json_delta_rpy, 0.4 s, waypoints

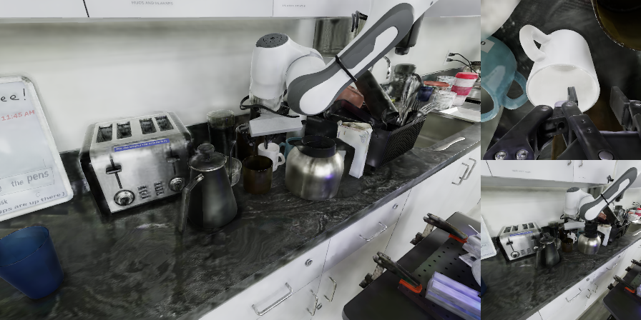R 617 222 236, 31 -15 -94, 35 93 -3, 39. Camera 54 634 583, 75 -44 -50, -52 -85 -3

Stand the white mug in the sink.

{"arm": {"position": {"x": 0.3, "y": 0.7, "z": -21.6}, "rotation": {"roll": 0.6, "pitch": -0.5, "yaw": 0.3}}}
